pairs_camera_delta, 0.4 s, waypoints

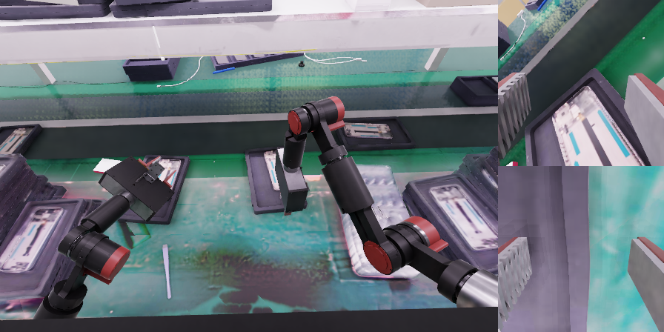R 105 106 677, 3 66 75, 12 75 -65, 50. L -238 3 666, 21 -43 88, 73 67 15, 48. Base. Head 0 50. Camera 628, -3 -65 -76

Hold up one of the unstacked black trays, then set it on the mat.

R: position x=+1 y=+9 z=+12 rotation rx=+0.3 ry=-0.7 rz=-0.4 grip=-21 | L: position x=+19 y=-9 z=+4 rotation rx=+0.8 ry=+0.2 rz=+3.2 grip=-6 | base forward=+0 left=+0 turn_left=+0.0
